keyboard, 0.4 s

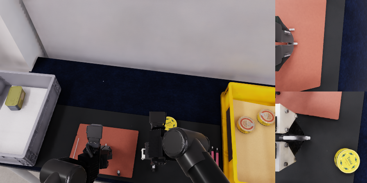R 65 972 327, 0 97 23, 100 0 -2, 10. L -135 973 365, 7 79 61, 100 -3 -9, 5. Camera 1001, 0 83 55, 100 0 0

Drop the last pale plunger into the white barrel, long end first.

R> a22 r50 s24 i29 q9 j5 x10 L> d30 r55 s22 k24 q27 l17 x5
